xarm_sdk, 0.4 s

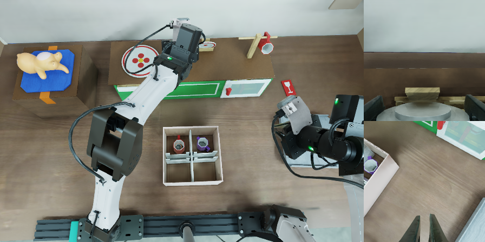R 242 -235 238, 48 30 -82, 52 -85 0, 5. L 579 17 175, 82 1 -57, 2 -100 1, 71. Camera 68 28 791, 35 -1 -94, -3 -100 0
right.set_servo_cartesian([241.8, -235.3, 238.0, 180.0, -34.6, 31.6])
right.set_gripper_position(45)
left.set_servo_cartesian([579.2, 17.3, 175.5, 179.4, -55.3, 1.5])
left.set_gripper_position(642)

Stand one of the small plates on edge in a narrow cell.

right.set_servo_cartesian([264.1, -179.4, 226.4, 187.3, -40.9, 37.6])
right.set_gripper_position(181)
left.set_servo_cartesian([575.0, 18.6, 199.6, 178.0, -56.9, 2.6])
left.set_gripper_position(596)
